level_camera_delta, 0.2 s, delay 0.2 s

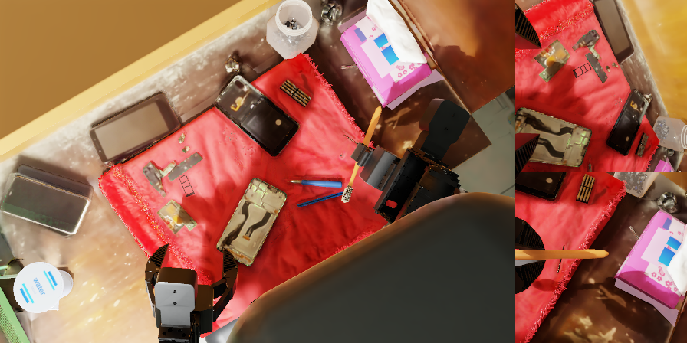R 182 829 170, -14 88 45, 88 32 -35, 10. L -98 818 12, 4 69 72, 100 2 -8, 86. Camera 919, 0 99 17, 100 0 0

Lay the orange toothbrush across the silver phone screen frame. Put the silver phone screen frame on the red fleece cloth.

R457499474501454504490 L471498475504487499500
